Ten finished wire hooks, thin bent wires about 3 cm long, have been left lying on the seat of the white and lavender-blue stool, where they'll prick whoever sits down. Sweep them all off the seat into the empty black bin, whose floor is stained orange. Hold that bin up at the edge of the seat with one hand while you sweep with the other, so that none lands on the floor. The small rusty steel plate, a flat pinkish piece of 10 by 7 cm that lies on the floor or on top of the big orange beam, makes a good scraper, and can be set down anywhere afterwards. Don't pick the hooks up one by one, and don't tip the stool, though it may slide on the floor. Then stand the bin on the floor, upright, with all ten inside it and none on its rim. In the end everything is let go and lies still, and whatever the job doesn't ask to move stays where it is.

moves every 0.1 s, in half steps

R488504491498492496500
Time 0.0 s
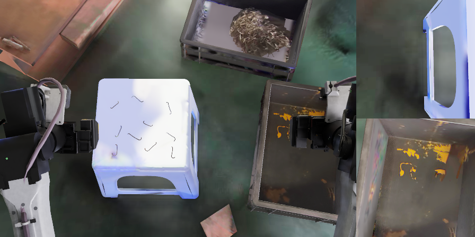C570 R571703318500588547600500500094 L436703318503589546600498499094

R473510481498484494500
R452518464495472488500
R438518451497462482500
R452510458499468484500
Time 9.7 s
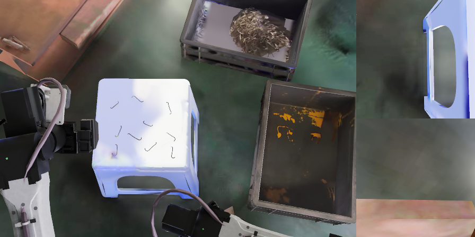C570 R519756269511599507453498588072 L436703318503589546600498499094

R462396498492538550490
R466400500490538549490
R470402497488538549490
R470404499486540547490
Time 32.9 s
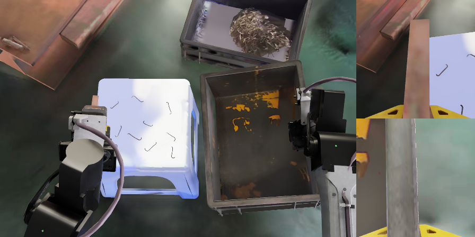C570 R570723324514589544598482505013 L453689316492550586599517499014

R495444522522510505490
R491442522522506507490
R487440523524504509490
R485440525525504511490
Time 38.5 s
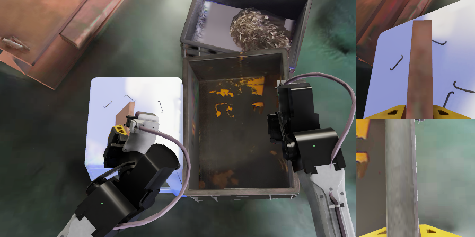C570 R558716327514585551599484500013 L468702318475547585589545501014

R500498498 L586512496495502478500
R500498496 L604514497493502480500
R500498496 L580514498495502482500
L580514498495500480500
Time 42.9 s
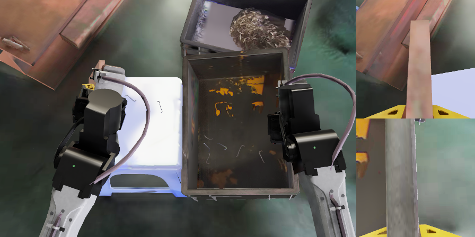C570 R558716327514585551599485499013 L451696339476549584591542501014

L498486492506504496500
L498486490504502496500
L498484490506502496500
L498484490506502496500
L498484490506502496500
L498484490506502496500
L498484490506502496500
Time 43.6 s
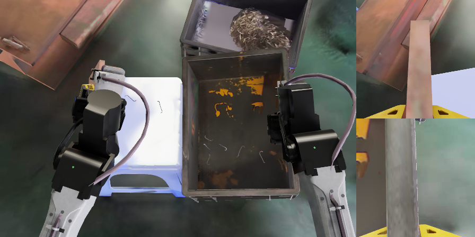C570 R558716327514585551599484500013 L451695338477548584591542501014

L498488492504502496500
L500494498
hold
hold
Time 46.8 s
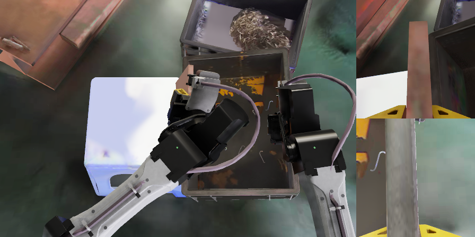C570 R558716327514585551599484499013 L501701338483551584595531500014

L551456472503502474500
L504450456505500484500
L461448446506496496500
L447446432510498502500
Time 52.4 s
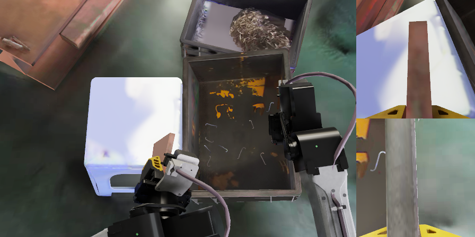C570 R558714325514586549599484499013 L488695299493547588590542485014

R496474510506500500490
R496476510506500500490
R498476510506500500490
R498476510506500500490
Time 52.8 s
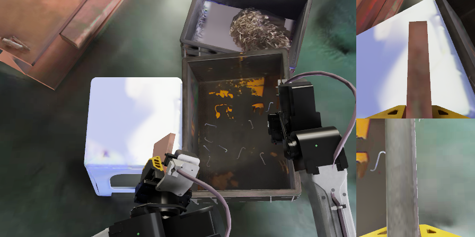C570 R558713325514586549599484500013 L488695299493547588590542485014

R498476510506500500490
R498476510506500500490
R498476510506500500490
R498476510506500500490 L505502512500496504500
R498478510506500500490 L507504524500492506500
R498480508508500502490 L514506541500488510500
R500484506 L514500551502484508500
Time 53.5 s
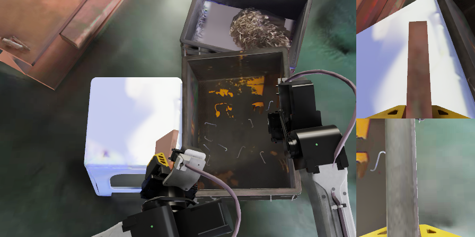C570 R557713326514586549599484500013 L489698302486548587587547488014

R500484506 L512494551504486508500
R500484506 L510482536506492502500
R500484506 L505476530506492498500
R500484506 L505472528506492498500
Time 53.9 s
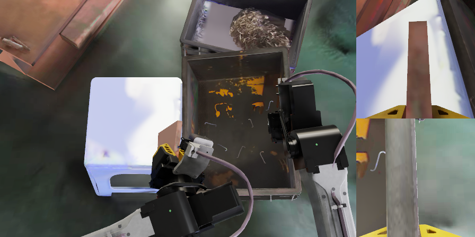C570 R558713326514586550599484500013 L491700308479547586585552493014

R500484506 L505476530506492498500
R500486504 L505480528506492498500
R500488502 L505480526506494498500
R500492500 L507476526506494496500
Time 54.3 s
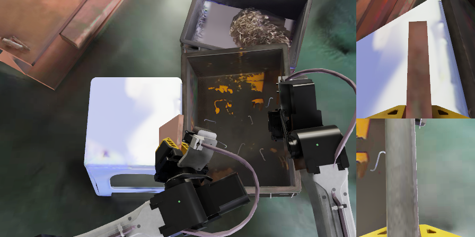C570 R557711327513585551599485500013 L492701311475546585584554496014

R502496498 L505476526506494498500
R502496498 L505476524506494496500
R502496496 L503476518506494496500
R502496496 L501476514506496494500
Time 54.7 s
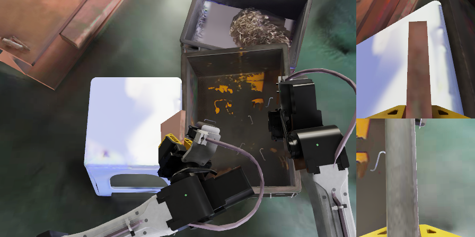C570 R557711327513585552599485500013 L493701313472545585583556497014

R502496498 L498474510506496494500
R502496496 L496476508506498494500
R502496496 L496476508506498494500
R502496496 L496476508506498492500
R502496496 L496476508506498492500
R502496498 L496478508506498494500
R502496498 L496476508506498494500
R500496498 L496478508506498494500
R500496498 L496478508506498494500
R502496498 L496478508506498494500
R502496498 L496478508506498494500
R500496498 L496478508506498494500
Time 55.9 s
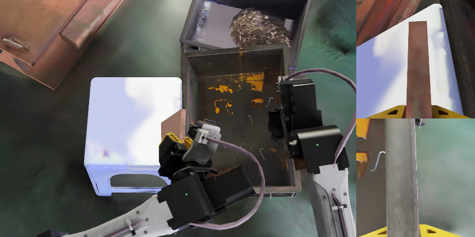C570 R557711327513585552599485500013 L493701313472544585583556498014

R500496498 L496480506504498494500
R502496498 L498480504504498494500
R502496498 L498486502
R500496498 L498490500
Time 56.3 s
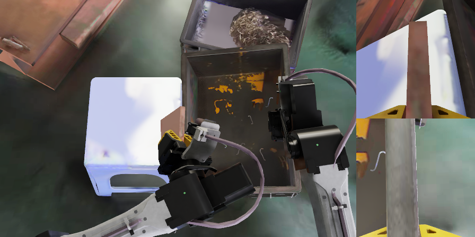C570 R557711327513585552599485500013 L493699314472543586584555500014

R502496498 L498494500
R502496498 L498494500
R500496498 L498494500
R500496498 L498494500
R502496498 L498494500
R502496498 L500494500
R502496498 L500494500
R500496498 L500494500
R500496498 L498496498
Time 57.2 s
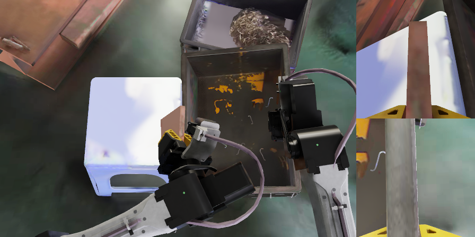C570 R557711327513585552599485500013 L493698314472543586584554500014

R500496498
R500496498
R502498496
R502498496
hold
L500510498
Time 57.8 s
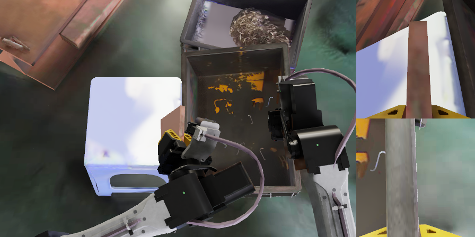C570 R557711327513584552599485500013 L493698314472543586584554500014

L502522498
L504536496494502498500
L504548494490502500500
L522542493488502503500
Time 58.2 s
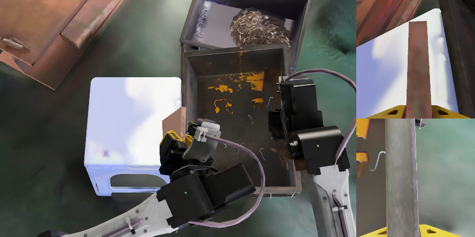C570 R557711327513584552599485500013 L494701314473544585585553500014

L542532492492502500500
L560526495494502502500
L574524497
L574518497
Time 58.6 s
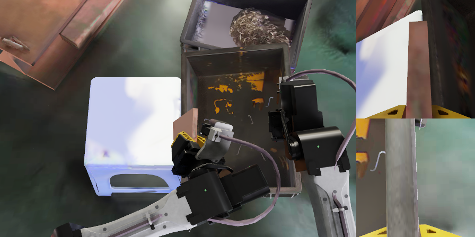C570 R557710327513584552599485500013 L501702314472545585584554499014

L574518495
L560488495499500488500
L540488496499500488500
L520492497500500490500
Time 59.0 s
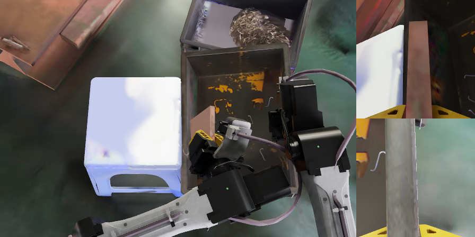C570 R557710327513584552599485500013 L509699314474546585587549500014

L512508495
L510516496
L510516496496502504500
L510518496496502504500
L510518496496502504500
L510518496496502506500
L508518496496502506500
L510516496496502506500
L510516496496502506500
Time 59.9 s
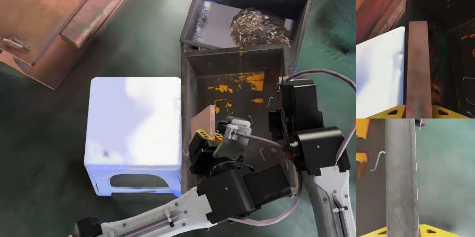C570 R557710327513584552599485500013 L509699314474546585588548501014

L510516496496502504500
L512518495496502504500
L512518495496502504500
L512518495496502504500
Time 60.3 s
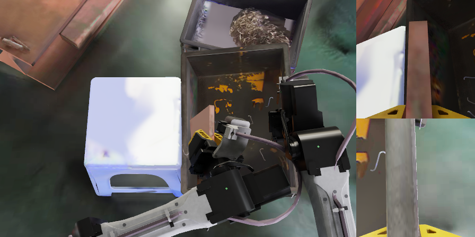C570 R557710327513584552599485500013 L509699314474546585588547501014

L512516495496502506500
L512518495496502506500
L512518495496502504500
L512518495496502504500
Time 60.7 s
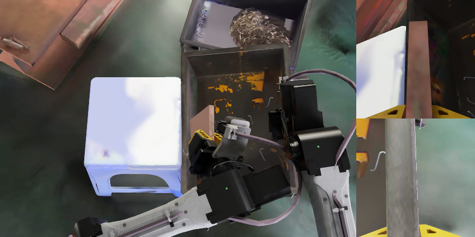C570 R557710327513584552599485500013 L509698314474546585588547501014

L512518495496504506500
L512518495496504506500
L512518495496504506500
L512518495496502506500
L512518495496504506500
L512518495496504506500
R500498500 L486512497496504508500
R500494500 L462508496496506508500
R500494502 L440512495497506512500
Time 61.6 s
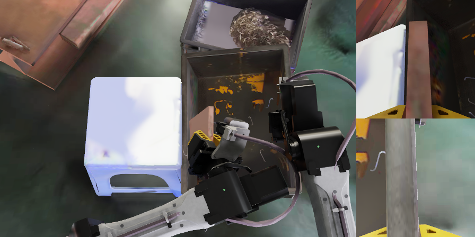C570 R557711326513585551599485500013 L507700314475546585588548500014

R498494504 L424508496497504514500
R498492506 L436522497497504514500
R500492506 L456538496497504512500
R500492506 L482556493487506513500
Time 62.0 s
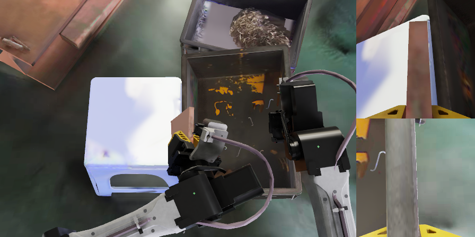C570 R557711326513585551599485500013 L498701314475545586587549500014

R498492506 L495564488481506513500
R498492506 L510550490482506509500
R500492506 L520548489482504507500
R500492506 L528548489482504507500
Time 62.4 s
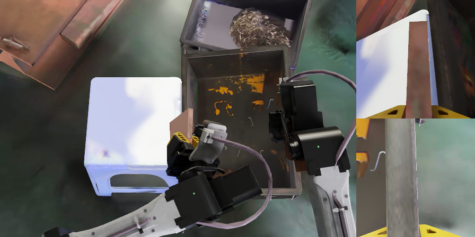C570 R557711326513585551599485500013 L497702314474545585586551499014

R500492506 L536548490482504507500
R498492506 L542548490484502505500
R498492506 L550548490484504501500
R498492506 L554548489486504499500
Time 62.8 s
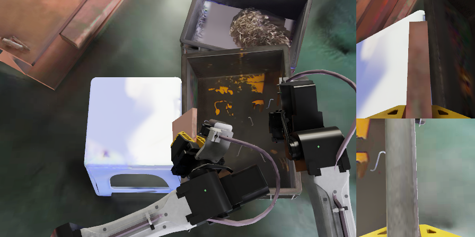C570 R557711326513585551599485500013 L500702314472544585584555499014

R500492506 L553548487484504497500
R500494506 L553548487484504497500
R500494506 L553548485484504497500
R494496506 L549542486486502499500
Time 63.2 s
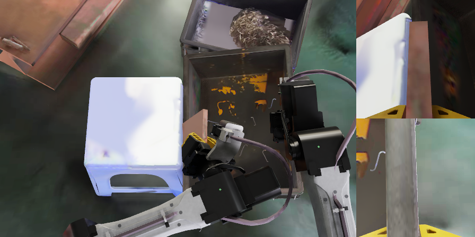C570 R559710326516584551598482499013 L505704314472546584584554498014

R490496506 L547536486488502499500
R490496506 L539536488490502498500
R490496506 L528532489490502500500
R494496506 L514524491492502502500
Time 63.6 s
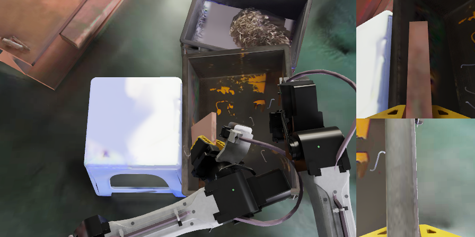C570 R558710326514585551599484499013 L510706313473549583585552497014

R496494506 L510518494494502502500
R496494506 L504492500500502494500
R496494506 L496468504503502486500
R496494506 L474450511505502476500
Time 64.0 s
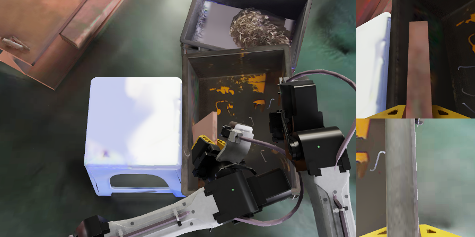C570 R558710326514585551599484499013 L510705314475549584587549497014

R496496506 L455434516506502468500
R496496506 L446444511505502476500
R496500504 L432470505499504486500
R498500504 L432500505494506490500
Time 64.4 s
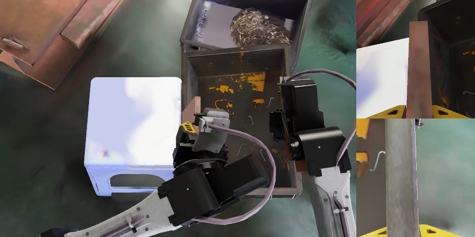C570 R558710326513584552599485500013 L501693317483547587595530502014

R498500504 L430514509488508493500
R498500504 L426514505488510493500
R498500504 L426514501490512492500
R498502504 L430520499490512494500
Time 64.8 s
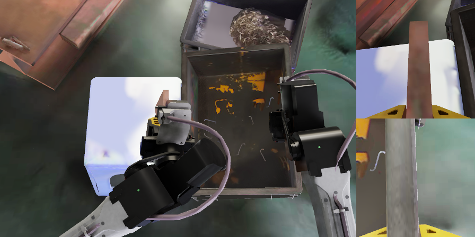C570 R558710326513584552599485500013 L486691319485548586598522505014

R498502504 L434524501488514495500
R498502504 L438528503488516495500
R498502504 L448530502488518495500
R498502504 L476530499488520497500
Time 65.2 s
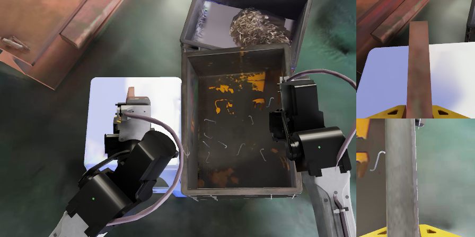C570 R557710326513584552599485500013 L470690320485549586598517507014

R498502504 L490530500488522497500
R498502504 L498532504490522494500
L496532504490520494500
L500526502492520494500
